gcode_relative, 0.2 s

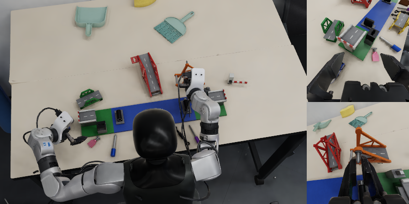R 408 -153 99, 86 13 -49, 1 -97 -24, 9. L 258 262 65, 42 -67 -62, -82 -57 5, 85. Camera -355 48 1332, 48 -5 -87, -10 -100 0

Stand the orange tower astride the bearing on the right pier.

T1 G91 G1 X-11.3 Y23.5 Z21.5 A-7.6 B-1.3 C2.1 S0.0
